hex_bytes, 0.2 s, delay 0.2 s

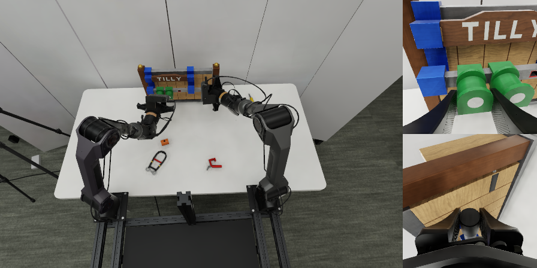R 26 788 662, -50 45 74, 0 86 -51, 26. L -196 789 616, 11 24 97, 99 -1 -11, 37. Camera 936, 0 88 47, 100 0 0

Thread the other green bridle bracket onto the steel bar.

80E7FA7FC80280B803D1B7FF7F57FE800800800B51
